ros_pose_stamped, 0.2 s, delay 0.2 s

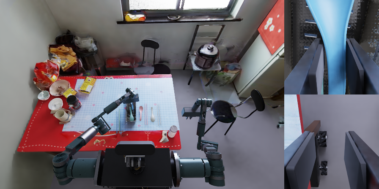R 427 -414 124, 1 2 -100, 0 -100 -2, 23. L 615 89 49, 10 -2 -99, 15 -99 4, 17. Camera -90 -40 1320, 54 2 -84, 0 -100 -2
right_pose: {position: {x: 0.4272, y: -0.4141, z: 0.1236}, orientation: {x: -1.000, y: 0.002, z: -0.005, w: 0.008}}
right_gripper: {position: 0.0233}
left_pose: {position: {x: 0.6151, y: 0.0894, z: 0.0486}, orientation: {x: 0.996, y: 0.078, z: 0.051, w: 0.014}}
left_gripper: {position: 0.0171}

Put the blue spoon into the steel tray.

right_pose: {position: {x: 0.4273, y: -0.4141, z: 0.1237}, orientation: {x: -1.000, y: 0.002, z: -0.005, w: 0.008}}
right_gripper: {position: 0.0229}
left_pose: {position: {x: 0.6144, y: 0.0873, z: 0.0238}, orientation: {x: 0.996, y: 0.077, z: 0.051, w: 0.012}}
left_gripper: {position: 0.0122}
